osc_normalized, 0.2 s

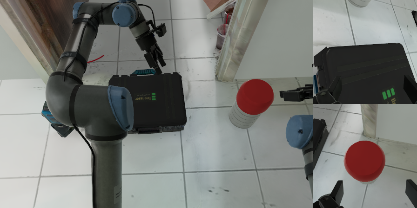R 416 -412 365, 53 21 -82, 30 -95 -5, 88. L 634 4 186, -53 -47 -70, -84 18 51, 87. Camera -4 2 1036, 48 3 -87, 1 -100 -2

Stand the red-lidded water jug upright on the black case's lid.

[0.082, -0.110, -0.148, 0.048, -0.087, 0.174, -1.00, -0.077, -0.267, 0.046, -0.134, -0.098, -0.059, -1.00]
